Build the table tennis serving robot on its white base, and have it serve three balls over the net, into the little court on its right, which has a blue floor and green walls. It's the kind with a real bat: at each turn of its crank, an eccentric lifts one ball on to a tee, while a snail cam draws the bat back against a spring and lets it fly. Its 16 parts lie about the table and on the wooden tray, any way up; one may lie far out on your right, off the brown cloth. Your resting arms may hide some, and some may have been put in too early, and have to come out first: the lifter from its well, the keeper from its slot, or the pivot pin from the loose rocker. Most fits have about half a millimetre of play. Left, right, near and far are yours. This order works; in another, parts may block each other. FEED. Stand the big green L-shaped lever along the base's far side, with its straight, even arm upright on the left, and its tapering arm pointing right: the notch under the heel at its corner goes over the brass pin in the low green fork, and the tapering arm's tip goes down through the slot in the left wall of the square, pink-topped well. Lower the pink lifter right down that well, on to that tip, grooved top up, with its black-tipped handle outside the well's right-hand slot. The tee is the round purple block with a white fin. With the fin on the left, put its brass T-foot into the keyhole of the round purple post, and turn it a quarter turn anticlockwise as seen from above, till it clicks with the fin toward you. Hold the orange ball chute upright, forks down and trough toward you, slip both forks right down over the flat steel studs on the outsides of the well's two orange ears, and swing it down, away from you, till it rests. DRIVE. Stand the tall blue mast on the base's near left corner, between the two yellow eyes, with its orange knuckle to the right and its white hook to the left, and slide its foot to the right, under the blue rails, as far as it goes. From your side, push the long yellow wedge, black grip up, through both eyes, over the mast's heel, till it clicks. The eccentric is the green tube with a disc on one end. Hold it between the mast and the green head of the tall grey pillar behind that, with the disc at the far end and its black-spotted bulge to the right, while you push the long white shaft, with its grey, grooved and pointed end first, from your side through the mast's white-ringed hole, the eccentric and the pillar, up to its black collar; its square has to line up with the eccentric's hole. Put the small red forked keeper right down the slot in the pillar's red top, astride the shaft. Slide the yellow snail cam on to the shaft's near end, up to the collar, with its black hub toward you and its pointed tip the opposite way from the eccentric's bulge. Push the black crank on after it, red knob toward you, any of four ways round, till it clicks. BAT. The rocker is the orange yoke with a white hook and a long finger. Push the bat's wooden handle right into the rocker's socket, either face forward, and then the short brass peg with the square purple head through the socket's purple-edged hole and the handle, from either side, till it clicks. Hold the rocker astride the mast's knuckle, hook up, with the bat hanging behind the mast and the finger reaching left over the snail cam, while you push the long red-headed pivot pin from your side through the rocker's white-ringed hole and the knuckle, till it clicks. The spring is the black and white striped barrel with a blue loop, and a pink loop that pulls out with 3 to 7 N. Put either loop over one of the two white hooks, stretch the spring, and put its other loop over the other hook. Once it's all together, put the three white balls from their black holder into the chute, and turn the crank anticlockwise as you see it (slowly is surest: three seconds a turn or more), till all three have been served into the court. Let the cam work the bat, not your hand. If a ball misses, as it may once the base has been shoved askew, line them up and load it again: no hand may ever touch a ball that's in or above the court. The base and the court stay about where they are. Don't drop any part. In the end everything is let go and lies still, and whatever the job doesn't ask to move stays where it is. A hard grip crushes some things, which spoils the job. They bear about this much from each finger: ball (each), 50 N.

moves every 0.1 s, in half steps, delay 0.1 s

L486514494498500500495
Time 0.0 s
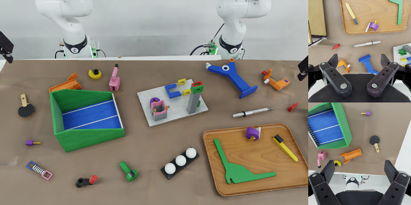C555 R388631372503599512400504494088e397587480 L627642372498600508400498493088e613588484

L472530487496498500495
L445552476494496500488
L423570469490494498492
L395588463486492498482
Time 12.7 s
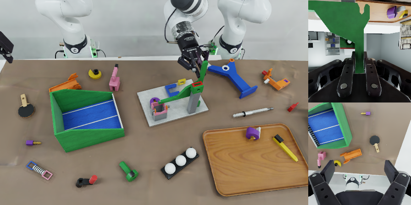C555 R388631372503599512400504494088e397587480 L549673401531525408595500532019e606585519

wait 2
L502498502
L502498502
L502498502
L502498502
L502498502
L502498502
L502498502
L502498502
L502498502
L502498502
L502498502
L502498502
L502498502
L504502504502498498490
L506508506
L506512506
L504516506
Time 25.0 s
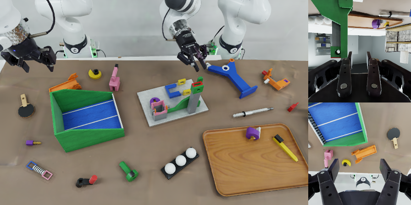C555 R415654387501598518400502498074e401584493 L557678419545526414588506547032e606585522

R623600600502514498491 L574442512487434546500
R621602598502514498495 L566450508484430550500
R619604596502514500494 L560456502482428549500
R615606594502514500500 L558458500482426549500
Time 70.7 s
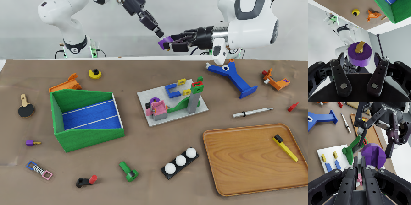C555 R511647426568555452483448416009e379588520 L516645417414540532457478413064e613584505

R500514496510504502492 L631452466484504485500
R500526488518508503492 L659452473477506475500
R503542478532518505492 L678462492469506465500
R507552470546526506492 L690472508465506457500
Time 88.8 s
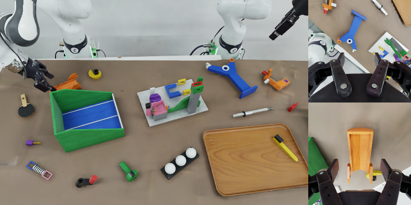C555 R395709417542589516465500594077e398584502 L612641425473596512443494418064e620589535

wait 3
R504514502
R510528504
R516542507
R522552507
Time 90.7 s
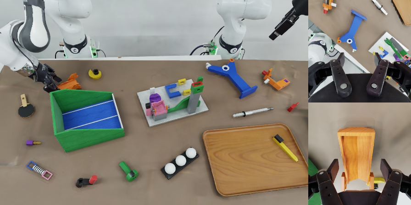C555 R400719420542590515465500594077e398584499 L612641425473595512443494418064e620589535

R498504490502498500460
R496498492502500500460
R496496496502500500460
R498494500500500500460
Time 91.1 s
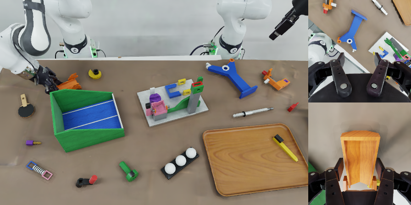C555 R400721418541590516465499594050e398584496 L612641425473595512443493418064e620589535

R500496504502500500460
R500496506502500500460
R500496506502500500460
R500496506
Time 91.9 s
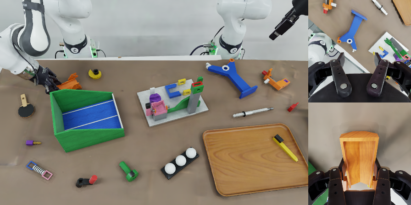C555 R400720419542589517465499594050e398584496 L612641425473595512443493418064e620589535

R498496502
hold
hold
hold
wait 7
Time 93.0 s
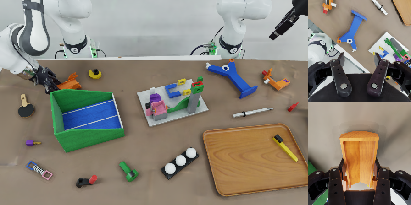C555 R400720419542589517465499593050e398584496 L612641425473595511443493418064e620589535

hold
hold
R500482502
R500462500
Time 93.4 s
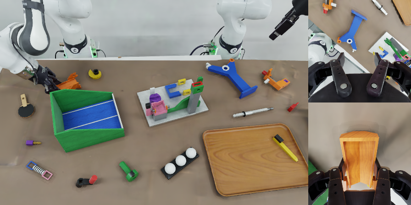C555 R400720419541589517465498594050e398584498 L612641425473595511443493418064e620589535

R500428498
R500400496
R514390490501490520490
R526392487505480540490
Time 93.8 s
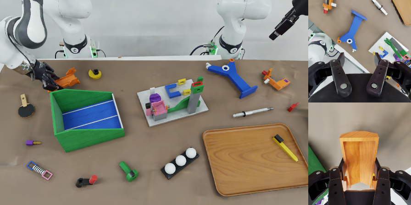C555 R400708419539590519464496593050e400584504 L612641425473595511443493418064e620589535

R563400472502470562490
R595406461500464572490
R626414450490460576490
R640418443484458574490
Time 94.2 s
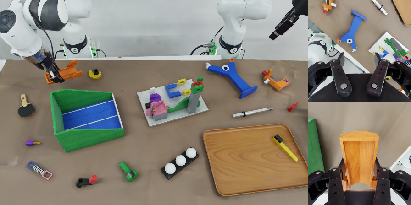C555 R410692416500597523454480586050e406585513 L612641425473595511443493418064e620589535

R648424437474456569490
R652430433470454563490
R660438429464450555490
R671448426462448549490
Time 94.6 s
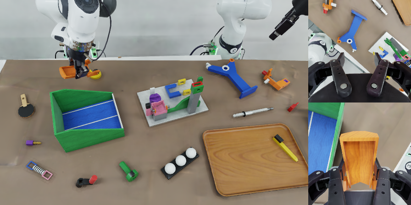C555 R430678408458591499445475579050e411586514 L612641425473595511443493418064e620589535

R679460424459444541490
R685466424459442533490
R689474426457438525490
R691480426457434517490
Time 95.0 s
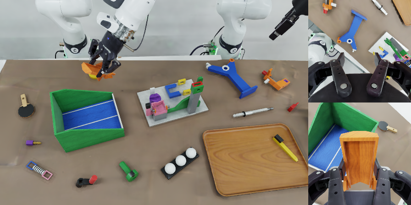C555 R453667398442571461429479568050e415586511 L612641425473595511443493418064e620589535

R692490428458428509490
R690498434460426505490
R686506440464422499490
R680516446468420495490
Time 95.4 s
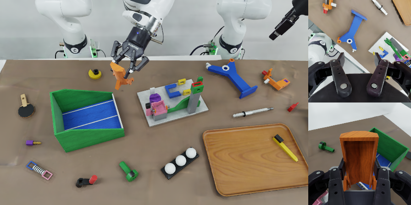C555 R479659387458548423410489542050e416586506 L612641425473595511443493418064e620589535

R668530453474418491490
R657540461478418491490
R635552470484422489490
R615562474492428490490
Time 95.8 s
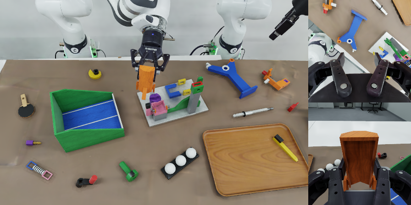C555 R499657380491531405400496508050e416585502 L612641425473595511443493418064e620589535

R585572483500440492490
R562576490504450492490
R544580497508464494490
R532582503510472496490
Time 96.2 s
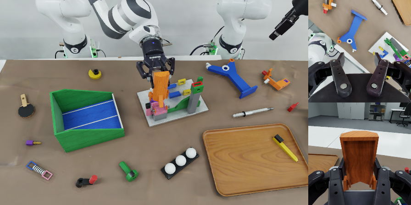C555 R510661376522522405403498477050e416586495 L612641425473595511443493418064e620589535

R524588509514482498490
R518594509514490498490
R514580508514494498490
R512564506512496498490
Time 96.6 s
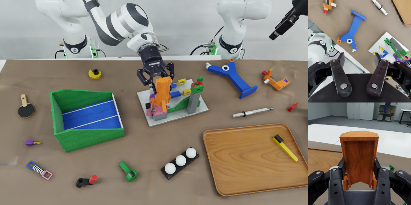C555 R512669376530522407405498469050e415586489 L612641425473595511443493418064e620589535

R514550508512498498490
R514542508510498498490
R514538508510498498490
R514538508510498498490
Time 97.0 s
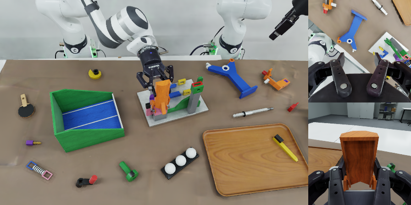C555 R512671376530523407405499469050e415587486 L612641425473595511443493418064e620589535

R514534508508498498490
R510526504506498500490
R506514500
R502502496
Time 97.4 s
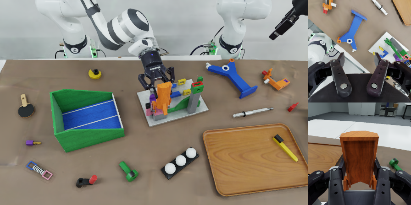C555 R513676377531526409405501468050e415587484 L612641425473595511443493418064e620589535

R502494496
R502490496
R504492498
R502494500
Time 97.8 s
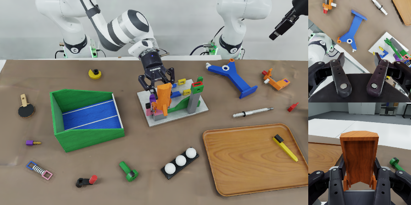C555 R513675377531526409405501468050e415587483 L612641425473595511443493418064e620589535

hold
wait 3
R498506500
R496512500502500500490
R496514500
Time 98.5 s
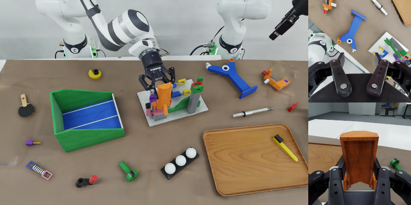C555 R514675377531526409405501468050e415587483 L612641425473595511443493418064e620589535

R498518500
R498522500
R498524502
R498522500
R498520502
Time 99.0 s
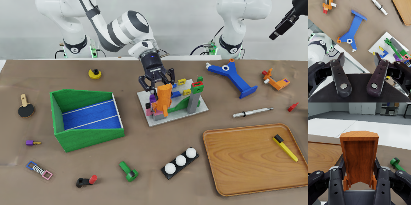C555 R514677376532527409405501467050e415588482 L612641425473595511443493418064e620589535

R498520502
R498518502
R498518502
R496518502
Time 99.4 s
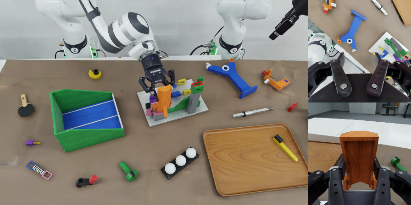C555 R514678376532527409405500467050e415588480 L612641425473595511443493418064e620589535

R496520502
R496520502
R496520504
R496520504
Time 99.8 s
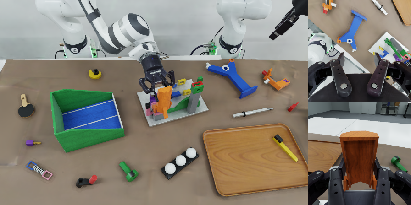C555 R514680376532527409406500467050e415588479 L612641425473595511443493418064e620589535

R496518504
R496518504
R496518504
R496518504
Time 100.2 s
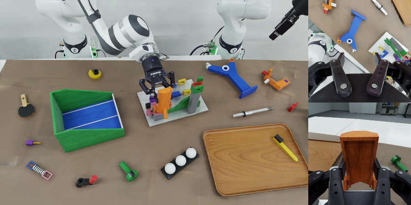C555 R514681376532527409406500467050e415589478 L612641425473595511443493418064e620589535

R496520504
R496522502
R494524502
R494528502
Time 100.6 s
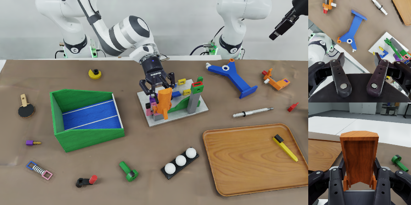C555 R514682376532526409406499467050e416589477 L612641425473595511443493418064e620589535

R494532502
R492534502502504496490
R492540502504504496490
R500500500500500500490
